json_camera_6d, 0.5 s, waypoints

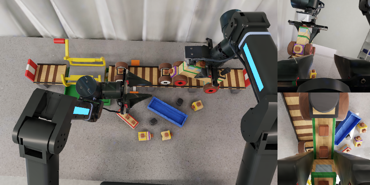R 203 -69 705, -37 38 85, -5 90 -43, 31. L 30 -10 654, 100 -2 -6, -1 83 -56, 46. Camera 845, -1 -33 -94
{"right": {"position": [0.203, -0.069, 0.705], "rotation": [0.928, 0.203, 0.312, -0.052, 0.901, -0.431], "gripper": 0.031}, "left": {"position": [0.030, -0.010, 0.654], "rotation": [-0.060, -0.564, -0.824, -0.013, 0.826, -0.564], "gripper": 0.046}}

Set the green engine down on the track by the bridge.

{"right": {"position": [0.269, -0.089, 0.738], "rotation": [0.995, 0.068, 0.066, -0.041, 0.935, -0.353], "gripper": 0.000}, "left": {"position": [0.030, -0.010, 0.655], "rotation": [-0.060, -0.564, -0.824, -0.013, 0.826, -0.564], "gripper": 0.047}}
